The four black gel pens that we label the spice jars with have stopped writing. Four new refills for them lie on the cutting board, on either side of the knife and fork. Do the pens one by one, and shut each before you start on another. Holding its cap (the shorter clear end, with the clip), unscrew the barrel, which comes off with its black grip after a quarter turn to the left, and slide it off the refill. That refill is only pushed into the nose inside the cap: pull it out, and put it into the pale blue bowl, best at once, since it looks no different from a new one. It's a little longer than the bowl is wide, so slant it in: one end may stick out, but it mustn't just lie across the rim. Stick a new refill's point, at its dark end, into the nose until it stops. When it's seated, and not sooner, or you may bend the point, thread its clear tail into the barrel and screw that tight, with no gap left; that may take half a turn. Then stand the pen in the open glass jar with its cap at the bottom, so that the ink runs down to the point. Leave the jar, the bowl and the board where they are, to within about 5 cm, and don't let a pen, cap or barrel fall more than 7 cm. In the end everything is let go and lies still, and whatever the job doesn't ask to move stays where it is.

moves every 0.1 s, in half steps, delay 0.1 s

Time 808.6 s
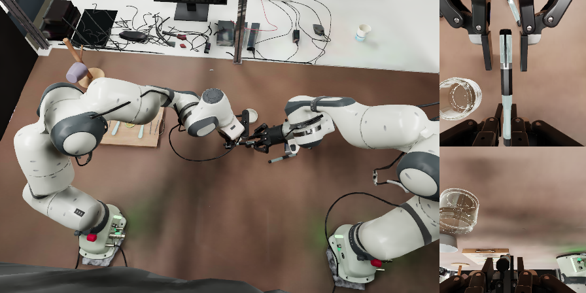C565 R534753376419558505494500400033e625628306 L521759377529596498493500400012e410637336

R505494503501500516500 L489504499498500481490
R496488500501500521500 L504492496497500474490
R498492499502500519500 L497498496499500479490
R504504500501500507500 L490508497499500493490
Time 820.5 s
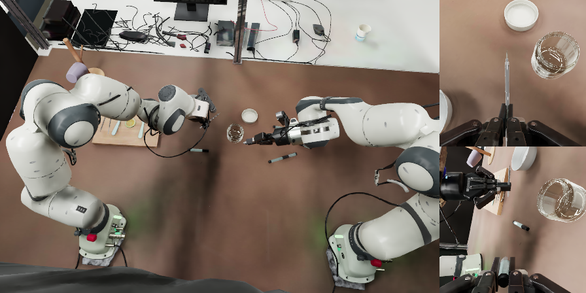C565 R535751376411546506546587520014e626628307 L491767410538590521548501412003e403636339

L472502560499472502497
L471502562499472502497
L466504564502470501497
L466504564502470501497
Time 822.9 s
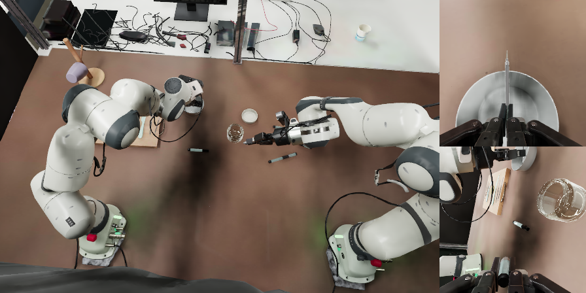C565 R535751376411546506546587520014e626628307 L470784448513591540594501467003e422652346

L502496501
L502496501
L502496501
hold
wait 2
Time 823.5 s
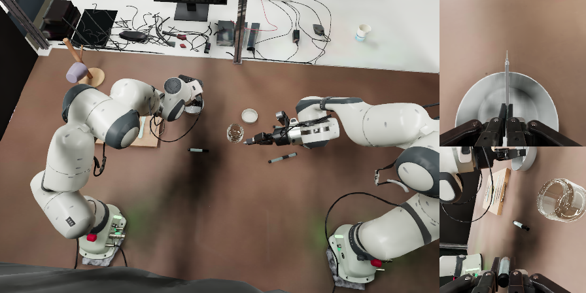C565 R535751376411546506546587520014e626628307 L471784448514591540595500467003e422652346

hold
L498498499500500500517
L498498499500500500517
L498500499500500500516
L500502500500500500506
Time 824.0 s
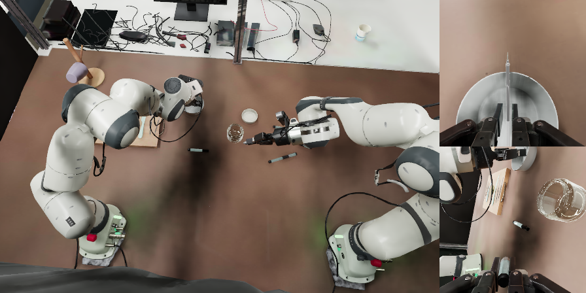C565 R535751376411546506546587520014e626628307 L471784448514591540595500467014e422652346

L500478500497496501500
L500456500495494502500
L488436496492494503500
L474438494492494503500
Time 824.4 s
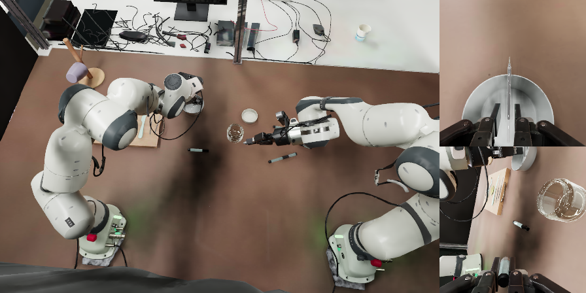C565 R535751376411546506546587520014e626628307 L470778448512592538595500470020e421649344

L446468487494494504500
L436488480494494504500
L431502477495494502500
L433500482495496502500
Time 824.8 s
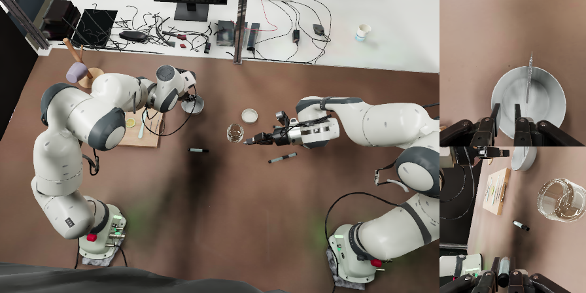C565 R535751376411546506546587520014e626628307 L460772445508594534597501474020e415642340

L433498482493496501500
L434500480493494501500
L436498480493494501500
L435500479493494501500
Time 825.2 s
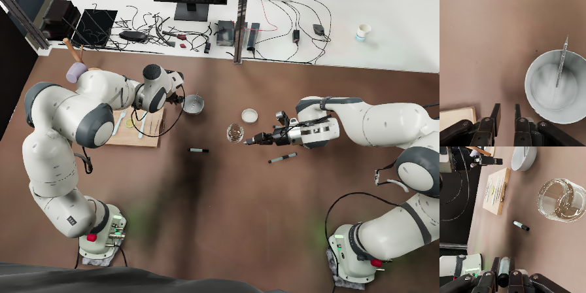C565 R535751376411546506546587520014e626628307 L445772441506595529598501479020e408638338

L434500480493496501500
L433500482495496502500
L436500480495494502500
L436498480493494501500
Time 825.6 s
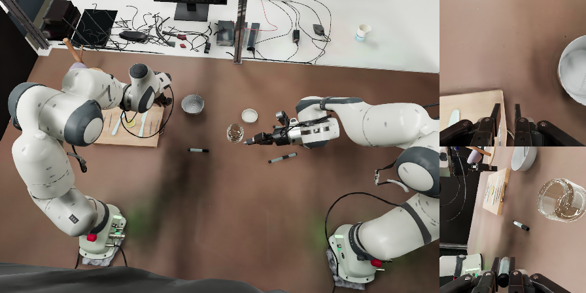C565 R535751376411546506546587520014e626628307 L433772438504597525598501482020e403635337

L434498480493496501500
L431498481494496499500
L435500479494494499500
L436500480493494501500
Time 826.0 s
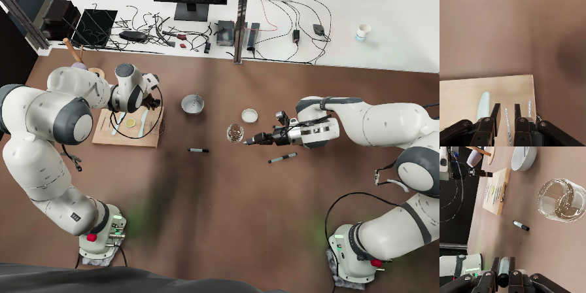C565 R535751376411546506546587520014e626628307 L417772433502598520599500487020e397632335

L435498483493494501500
L435498483495496502500
L431500481495496502500
L432500480493494501500
